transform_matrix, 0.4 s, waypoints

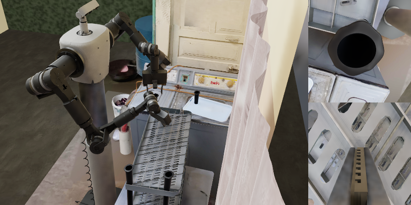R 501 -40 533, 20 39 -90, 91 -42 1, 0. L 394 79 667, 0 0 -100, -91 -41 0, 79. Camera 963 -1469 1715, -29 77 -56, 94 35 0
right matrix: 0.377 0.905 0.195 0.501 0.819 -0.425 0.386 -0.040 0.432 0.014 -0.902 0.533; gripper: 0.000
left matrix: 0.414 -0.910 -0.001 0.394 -0.910 -0.414 -0.001 0.079 0.000 0.002 -1.000 0.667; gripper: 0.079

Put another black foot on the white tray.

left matrix: 0.413 -0.911 -0.001 0.393 -0.911 -0.413 0.006 0.080 -0.006 -0.002 -1.000 0.631; gripper: 0.071
